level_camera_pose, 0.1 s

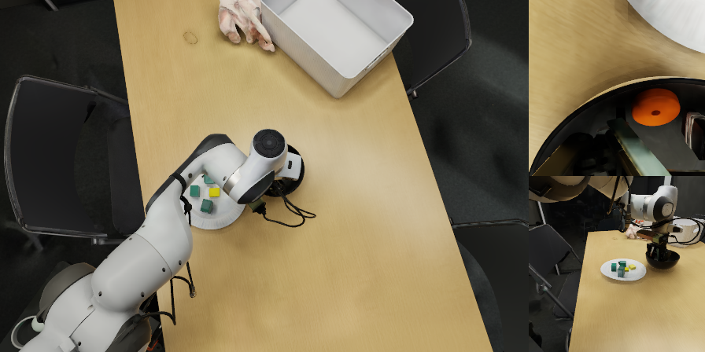R 2 1052 224, -2 100 -1, -58 0 82, 49. Camera 1078, 0 98 22, 100 0 0
R500763306498600499442500582049

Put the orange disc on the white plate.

R500763306497600498442500582048
